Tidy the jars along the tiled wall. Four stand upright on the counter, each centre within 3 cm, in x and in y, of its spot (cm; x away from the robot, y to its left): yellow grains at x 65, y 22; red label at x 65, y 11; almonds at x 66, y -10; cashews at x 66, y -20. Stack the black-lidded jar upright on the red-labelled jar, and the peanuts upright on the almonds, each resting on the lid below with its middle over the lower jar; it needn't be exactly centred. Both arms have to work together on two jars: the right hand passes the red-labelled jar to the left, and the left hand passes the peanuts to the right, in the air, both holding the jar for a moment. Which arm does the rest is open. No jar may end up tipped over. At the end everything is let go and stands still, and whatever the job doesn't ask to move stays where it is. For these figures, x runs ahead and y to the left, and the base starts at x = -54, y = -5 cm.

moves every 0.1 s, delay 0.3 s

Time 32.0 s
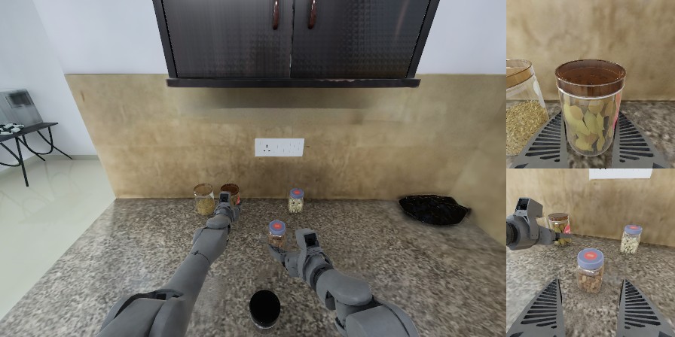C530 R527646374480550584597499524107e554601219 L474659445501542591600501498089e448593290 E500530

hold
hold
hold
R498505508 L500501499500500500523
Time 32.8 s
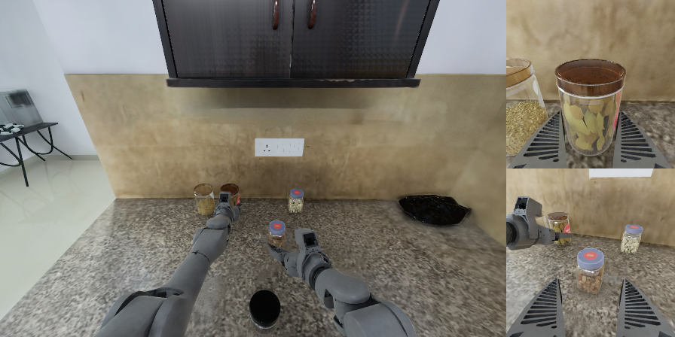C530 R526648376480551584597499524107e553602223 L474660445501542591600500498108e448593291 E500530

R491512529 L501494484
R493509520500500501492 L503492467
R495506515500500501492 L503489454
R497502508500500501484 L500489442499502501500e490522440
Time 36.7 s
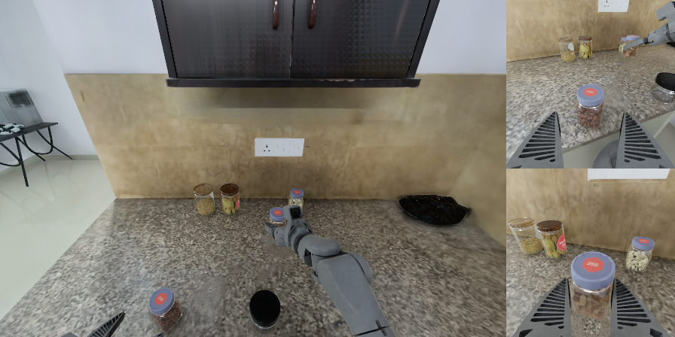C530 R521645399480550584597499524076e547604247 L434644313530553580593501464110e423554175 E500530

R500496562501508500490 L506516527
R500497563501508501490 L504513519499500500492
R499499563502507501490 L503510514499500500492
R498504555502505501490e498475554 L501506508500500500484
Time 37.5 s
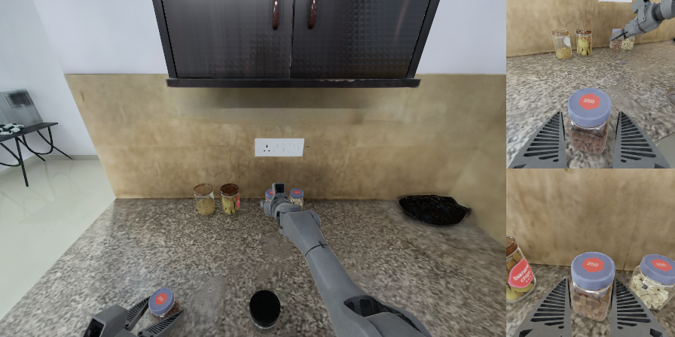C530 R521651439493551586600500508076e538591282 L439655328530553579593500464091e420569185 E500530

R502508505 L500500501500500500484
R501504503 L501493502500500500492
R502500502 L502485503500500500492
R502500501e507502501 L503474505500499500492
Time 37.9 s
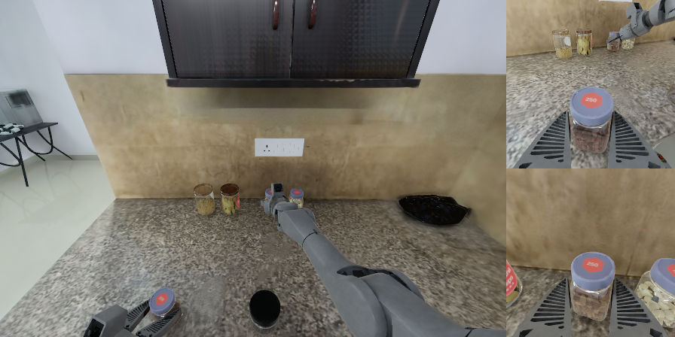C530 R521656446494550586600499508076e538585292 L439655328530553579593501464074e420568185 E500530

R502501500e508503501 L504466506
R507500501 L504470504
R506500501 L503479503
L502490501
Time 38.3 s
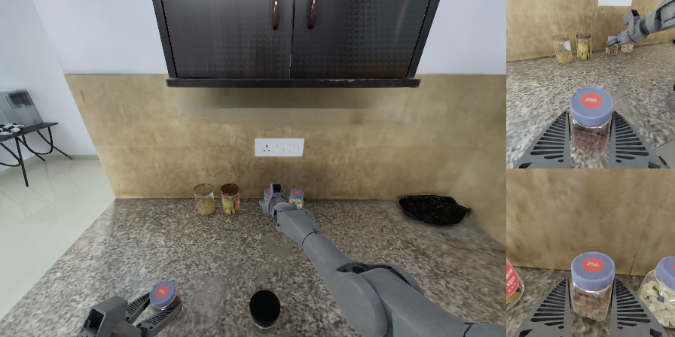C530 R520656446493550586600500508076e539585293 L440645330530553579593501464074e420567184 E500530

L501496500
hold
hold
hold
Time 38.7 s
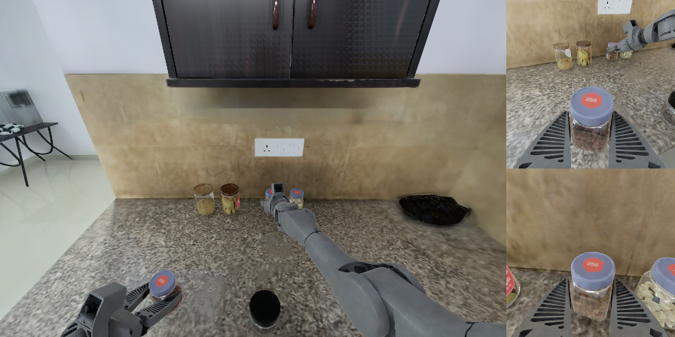C530 R522656447494550586600500507076e540585293 L441640331530553579593501464074e419565183 E500530

hold
hold
hold
R499500500500500500523 L506499506500501500490
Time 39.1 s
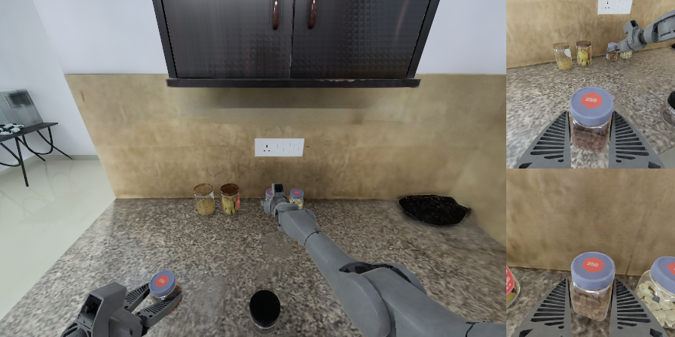C530 R522656447494550586600500507076e540585293 L441640331530553579593501464074e419565183 E500530

R499500500500500500523 L512497513
R500500500500500500516 L524493527500504500490
L531491536500506500490
R499497491 L535489543501507501490
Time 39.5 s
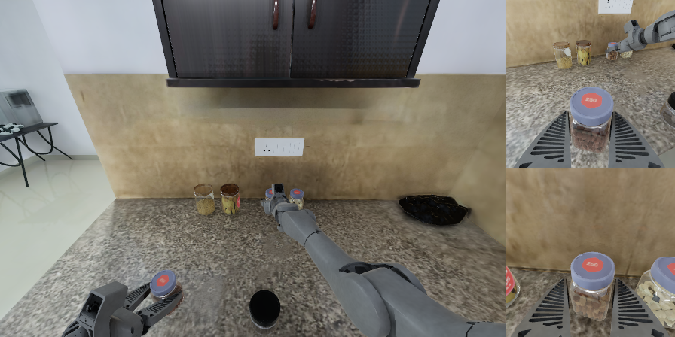C530 R522657447494550586600500507088e540585293 L443640332530553579593500464074e418567185 E500530

R499495481 L537488545502508501490
R501497460 L536486547502509501490
R501494446499498499500e518536445 L535488547501509502490
R501493435501491500514e534538435 L536487547502509501490
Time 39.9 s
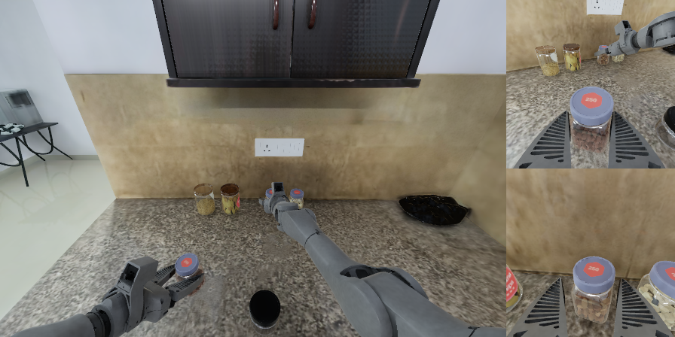C530 R521654446494549587600500507096e541588289 L457638345537554576590498457074e413577198 E500530

R504491431503485501514 L535486548502509501490
R504490428505480502508 L536486547501509501490
R502489428506477502500 L536485547501509501490
R507485432508478501500 L535484548502508500490
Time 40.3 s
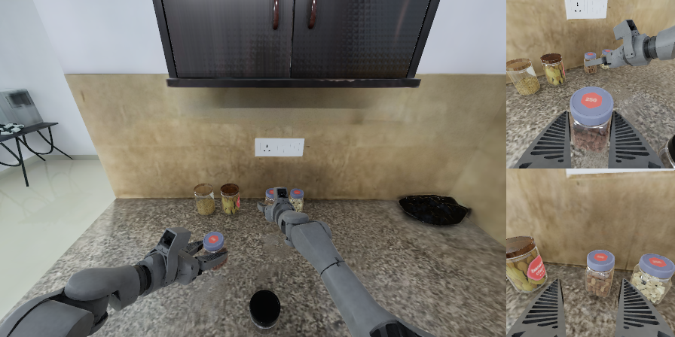C530 R519645423483545588598502519108e553601266 L475634364547554570583499444074e408589225 E500530

R505482433508477502500 L535484548502508500490
R503483436506480502500 L534485546501506500490
R503483440506483501500 L532485545501504500490
R501488453504488500500 L524487535
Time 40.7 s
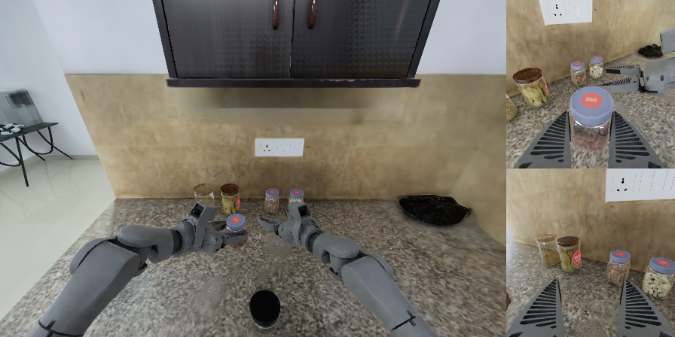C530 R517636395451533581586502551109e574604244 L491631380556554563575499434073e409593251 E500530

R502493467502493499500 L515489526
R501497483e502497488 L506494514
R502500495e497500495 L500497507
R502501500 L498500503
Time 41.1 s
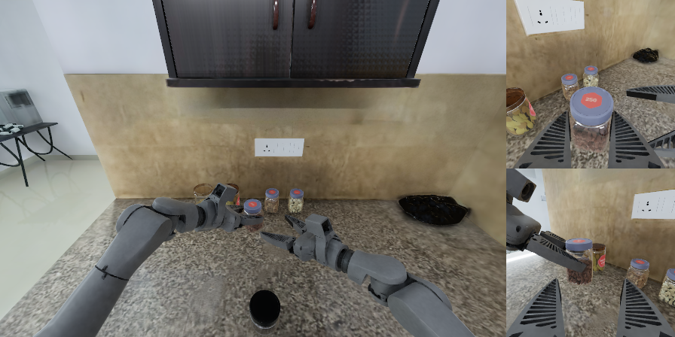C530 R517630378438528573576499565109e586601232 L502627392559553561572499431073e413593268 E500530

R503502500 L498501502
R503502500 L498501502
R503502500 L498501502
R502502500
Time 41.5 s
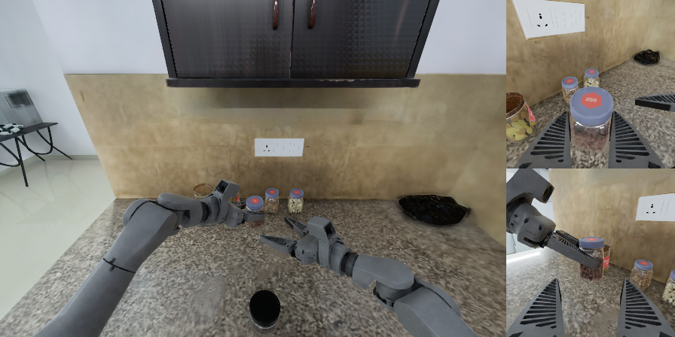C530 R516629375436527572575499567109e587601230 L503626394559553561573499431073e414592270 E500530

R502501500
hold
hold
hold
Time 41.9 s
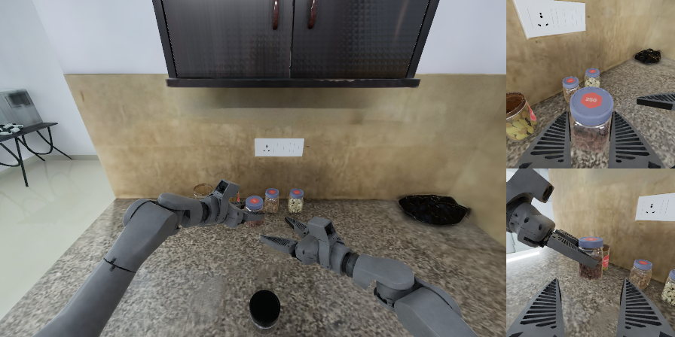C530 R517629375436527572575499566109e587601230 L502626394558553561573500431073e414592271 E500530

hold
R493503507
R486506515
R473509529
R466510540
R469506538
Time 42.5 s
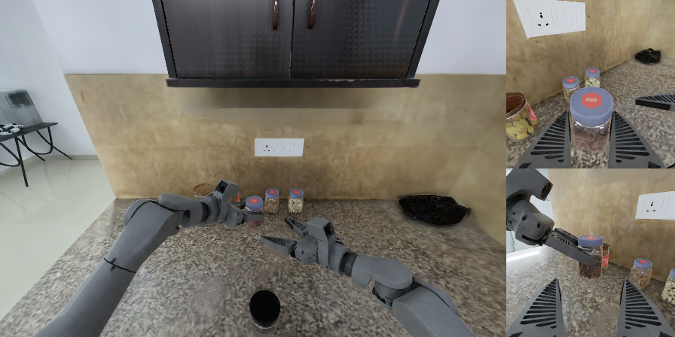C530 R516631377436528572575499566109e586601232 L502627395558553562573500431073e414592271 E500530

R475503533
R481501524501501501492
R485498518501500501492
R491497509501500501484
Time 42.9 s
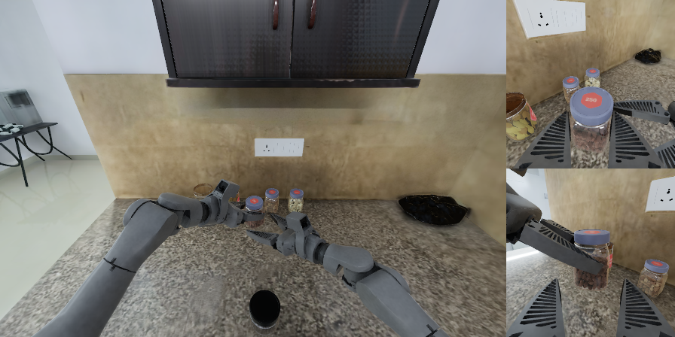C530 R504637389437529572575500566109e578604244 L502626395558553562573500431073e414592271 E500530

R496495504501500500484
R497496501501500500484
R497498500501500500484
R497499500500499500484
